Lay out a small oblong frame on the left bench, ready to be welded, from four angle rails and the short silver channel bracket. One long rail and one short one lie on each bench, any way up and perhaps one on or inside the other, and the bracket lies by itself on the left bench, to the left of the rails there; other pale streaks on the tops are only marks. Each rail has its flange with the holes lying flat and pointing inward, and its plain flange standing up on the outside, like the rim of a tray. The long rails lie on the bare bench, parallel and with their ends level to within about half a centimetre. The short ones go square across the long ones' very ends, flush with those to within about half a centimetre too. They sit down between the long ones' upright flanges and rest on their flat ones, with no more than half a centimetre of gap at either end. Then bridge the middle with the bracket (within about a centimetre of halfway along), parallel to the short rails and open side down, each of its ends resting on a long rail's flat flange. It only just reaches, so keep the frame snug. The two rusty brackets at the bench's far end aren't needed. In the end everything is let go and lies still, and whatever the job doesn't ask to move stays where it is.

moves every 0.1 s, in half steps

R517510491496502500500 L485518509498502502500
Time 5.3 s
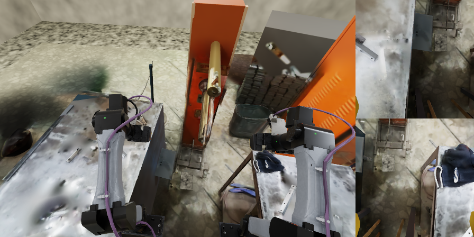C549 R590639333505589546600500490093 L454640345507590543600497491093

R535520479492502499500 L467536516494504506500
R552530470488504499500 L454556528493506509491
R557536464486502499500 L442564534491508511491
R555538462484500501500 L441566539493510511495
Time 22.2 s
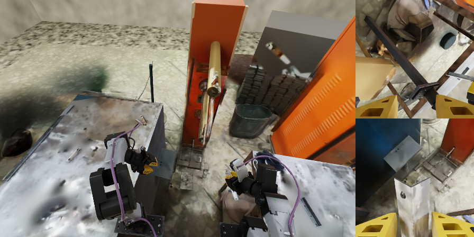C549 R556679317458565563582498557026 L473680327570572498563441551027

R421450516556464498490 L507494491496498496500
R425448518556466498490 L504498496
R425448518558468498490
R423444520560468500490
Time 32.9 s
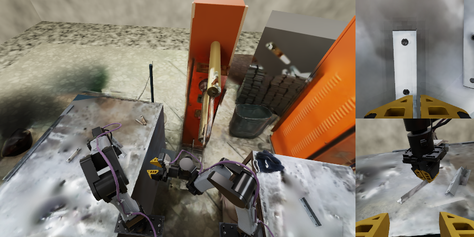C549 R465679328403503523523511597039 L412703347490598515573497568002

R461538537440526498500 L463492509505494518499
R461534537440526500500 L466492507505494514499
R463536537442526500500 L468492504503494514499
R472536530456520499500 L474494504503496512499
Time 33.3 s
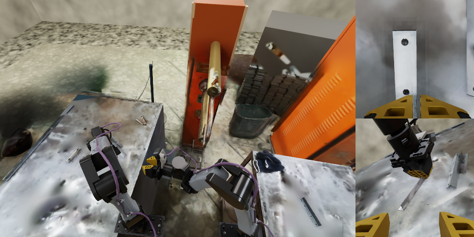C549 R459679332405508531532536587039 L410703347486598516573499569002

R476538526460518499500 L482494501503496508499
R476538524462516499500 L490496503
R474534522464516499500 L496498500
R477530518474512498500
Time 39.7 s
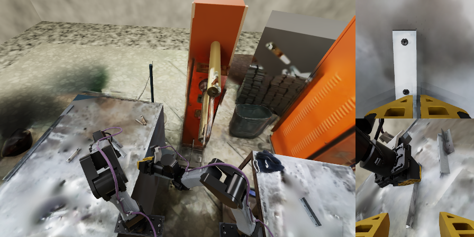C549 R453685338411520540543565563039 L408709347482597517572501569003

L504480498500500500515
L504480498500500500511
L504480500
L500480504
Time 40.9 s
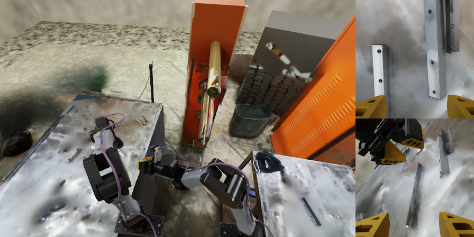C549 R453685338411520540543565563039 L414692357482596523570496571046

L519534515486490497500
L513534513486490499500
L509530511488492501500
L507526512490494501500
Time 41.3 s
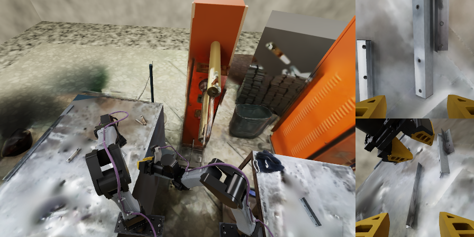C549 R453685338411520540543565563039 L417693360484596520568496573046

L505528512490494501500
L505530510490496501500
L507530512490496503500
L504530506490498503500
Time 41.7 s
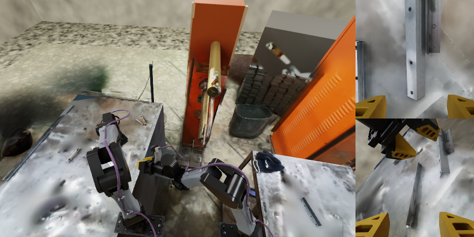C549 R453685338411520540543565563039 L418693362484597520566495575046

L500528504490498503500
L496528498488498503500
L496528498488498503500
L496530496488500503500
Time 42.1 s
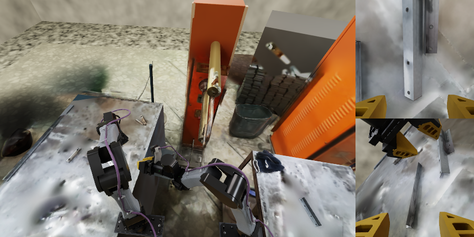C549 R453685338411520540543565563039 L419693363484597520566496575046

L496530496490500503500
L498526496492500503500
L498514498
L500506498
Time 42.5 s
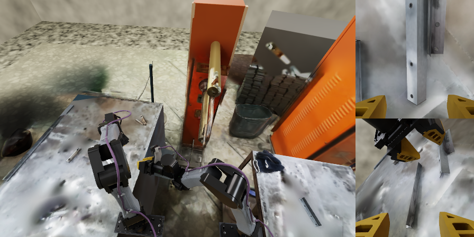C549 R453685338411520540543565563039 L418696362483597516566499576046

L500506498
L500506498
L502506498
L502506498
L502504498
L502504498
L502504500
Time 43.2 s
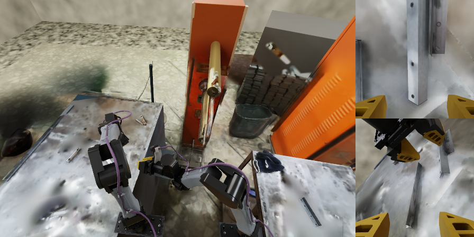C549 R453685338411520540543565563039 L418697362482597515566500576046

hold
hold
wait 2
L495518508
L491534517502502500500
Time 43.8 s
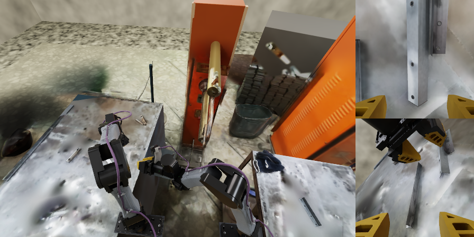C549 R453685338411520540543565563039 L418698362483597515565500576046

L489546519
L487544519504502500500
L487530517506502500500
L489520517508502501500
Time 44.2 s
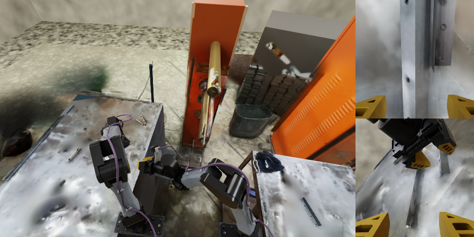C549 R453685338411520540543565563039 L418706364483597514565500576046

L491516513506504500500
L493516509
L492512507
L494512504
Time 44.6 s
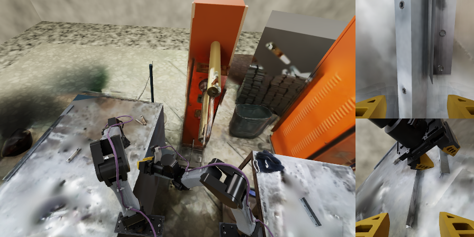C549 R453685338411520540543565563039 L417708365482597516566500575046

L494514504
L496512502
L496510500500504498500
L496508500
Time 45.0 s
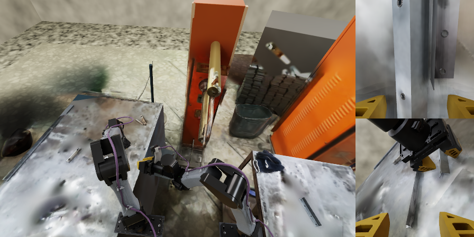C549 R453685338411520540543565563039 L417710365482597515566500575046

L494504502
L494504502
L494504502
L494504502
L494504502
L494504502
L496504502500502498460
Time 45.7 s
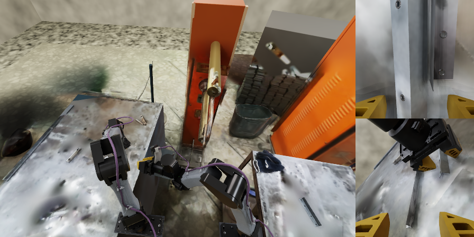C549 R453685338411520540543565563039 L417710365482597516567500575036

L496504500500500498460
L498504498500500496473
L498504498500500496474
L498504498500500496474
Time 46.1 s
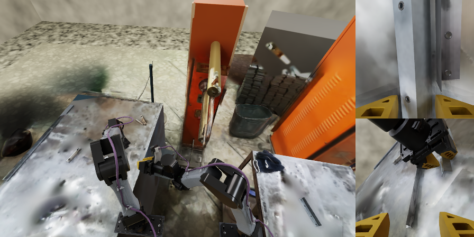C549 R453685338411521540543565563039 L417710365482597516567500574026

L498504498498500496474
L498502498
L498502498
L498504498
L498504498
L498504498
L498504498
L498502498
L498504498
R510494495494500500500 L498482498
R519488493490500503500 L498462498
R510492497496500500500 L500432496
R494486502504500502500 L502406498
R484472505508500503500 L504408498
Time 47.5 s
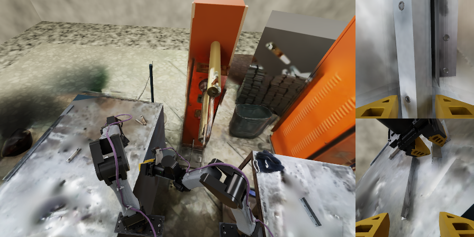C549 R454689337412524540545566561039 L416706366483598514567501575026

R487472509508502505500 L524414474502490494490
R487472509508500505500 L546420450501480488490
R487472509506500506500 L554424446503478486490
R487472509506500506500 L563432435501472484490
